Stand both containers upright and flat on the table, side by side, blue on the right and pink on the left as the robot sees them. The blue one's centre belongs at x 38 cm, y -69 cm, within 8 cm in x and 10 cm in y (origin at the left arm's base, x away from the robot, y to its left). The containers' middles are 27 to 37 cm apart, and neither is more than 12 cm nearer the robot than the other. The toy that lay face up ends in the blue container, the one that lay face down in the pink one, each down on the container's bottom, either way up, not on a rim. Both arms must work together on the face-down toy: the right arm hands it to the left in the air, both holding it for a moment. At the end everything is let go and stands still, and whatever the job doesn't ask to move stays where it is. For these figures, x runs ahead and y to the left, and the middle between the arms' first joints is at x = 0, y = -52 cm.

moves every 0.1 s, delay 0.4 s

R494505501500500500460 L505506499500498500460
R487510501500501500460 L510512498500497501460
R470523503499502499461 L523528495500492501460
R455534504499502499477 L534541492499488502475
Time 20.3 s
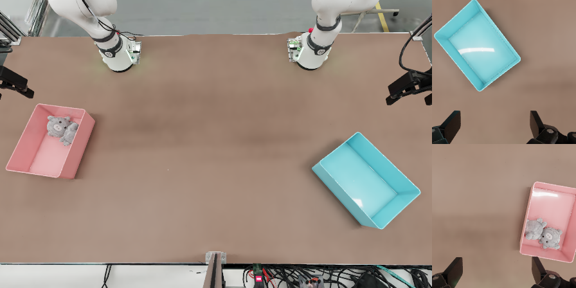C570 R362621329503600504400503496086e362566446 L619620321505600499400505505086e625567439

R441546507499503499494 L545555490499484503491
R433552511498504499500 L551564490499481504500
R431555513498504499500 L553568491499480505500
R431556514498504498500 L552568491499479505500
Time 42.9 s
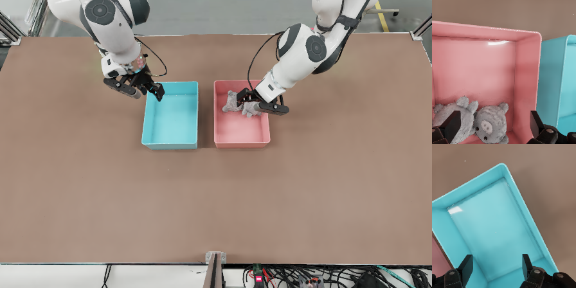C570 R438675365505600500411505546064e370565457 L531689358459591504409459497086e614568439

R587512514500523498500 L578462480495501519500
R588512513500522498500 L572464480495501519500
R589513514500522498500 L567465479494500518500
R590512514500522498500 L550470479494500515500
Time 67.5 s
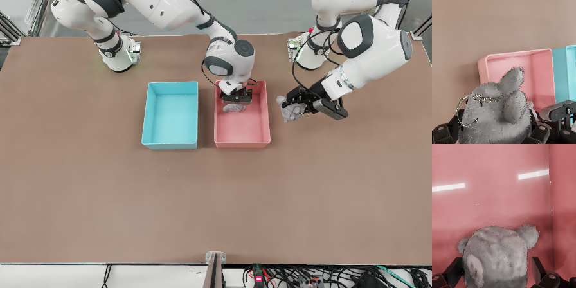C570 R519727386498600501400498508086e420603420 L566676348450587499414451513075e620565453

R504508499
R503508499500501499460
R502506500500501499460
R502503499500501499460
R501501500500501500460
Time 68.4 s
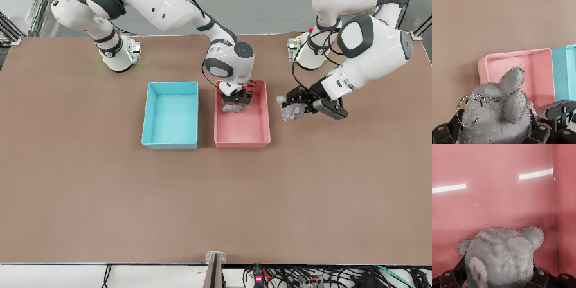C570 R520729386499600500400499509071e421605420 L566676348450587499414451513075e620565453

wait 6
R501496500
R501491500
R501476501
R501461501
R499439501
R496422503
R486414505502500502490
R477413506503500503490
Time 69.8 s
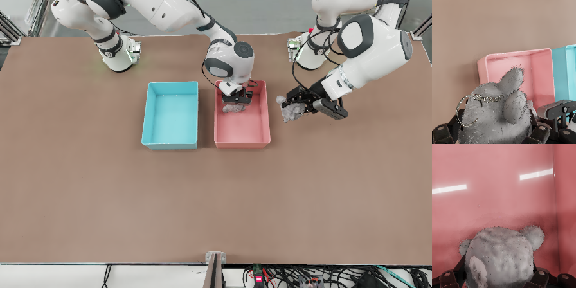C570 R521728386500600500400500510071e421604420 L566676348450587499414451513075e620565453

R457430502504500503490
R440449499505499503490
R418471495505498502490 L493503503500500498490
R403484494505498502490 L487506506500500495490
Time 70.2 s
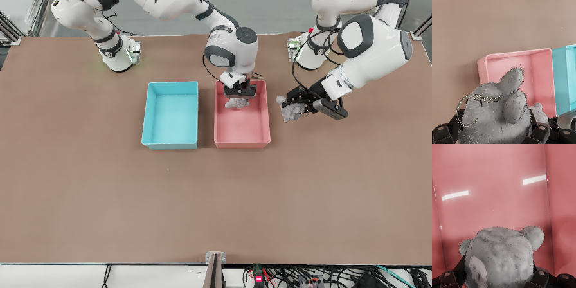C570 R523711383502600496401502510071e417597423 L566676348450587499414451513075e620565453

R396490493504498502490 L470514514500500489490
R393491495503498501490 L454520520499500484490
R394491496503498501490 L438526526499500479490
R395490496503498500490 L428531530498501477490
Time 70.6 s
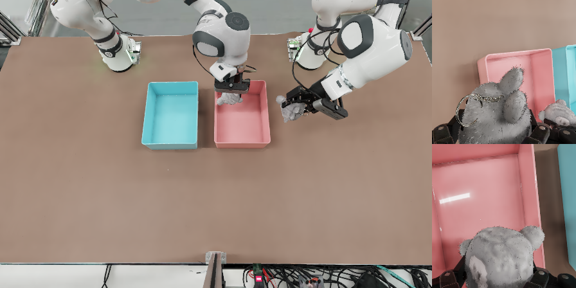C570 R510698378501600497401501512071e407587425 L566676348451587500414451513075e620565453

R397490495 L424534530498501477490
R399491495 L423535528499501479490
R411499497 L430540521500501483490
R422508501 L437546516501501487490
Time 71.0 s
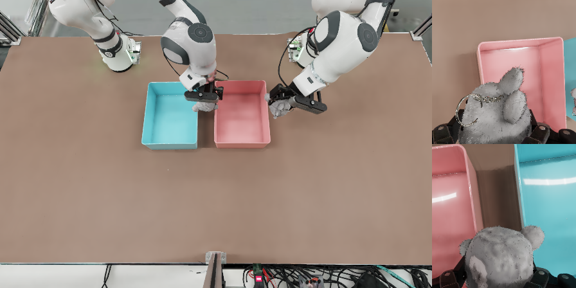C570 R483699371500600498401500511071e394577429 L554681356468595501406468512075e617566452

R445524506 L455556510503501492490
R463538510 L468564507504500496490
R480548512 L481567504504500499490
R489554511 L487566501503501501490
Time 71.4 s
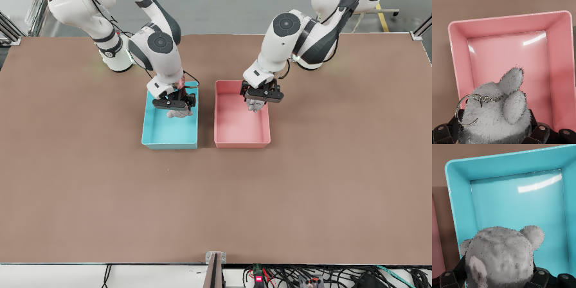C570 R456700364499600499401499511071e383571435 L535691366495600497401495513075e612568442

R493550508502498501490 L489556501501501502490
R494545505 L489547502
R495532504 L488533503
R496521503 L488523504
